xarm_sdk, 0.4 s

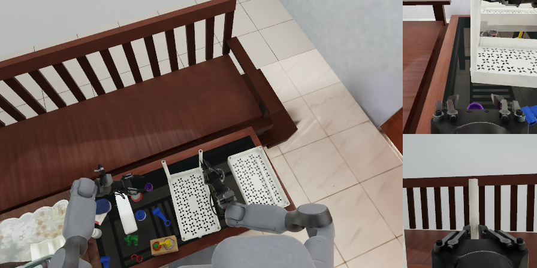R 556 48 192, 88 48 -1, 48 -88 0, 14. L 481 329 106, 26 -72 -65, -94 -34 0, 61. Camera 65 52 1461, 44 -1 -90, -3 -100 -1
right.set_servo_cartesian([556.1, 48.0, 192.5, -147.5, -89.6, -3.9])
right.set_gripper_position(131)
left.set_servo_cartesian([480.7, 328.9, 105.7, 179.7, -49.7, -69.7])
left.set_gripper_position(593)

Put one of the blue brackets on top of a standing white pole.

right.set_servo_cartesian([549.4, 45.7, 194.1, -154.6, -89.8, 3.2])
right.set_gripper_position(293)
left.set_servo_cartesian([471.6, 332.4, 154.7, 181.9, -47.0, -71.9])
left.set_gripper_position(387)
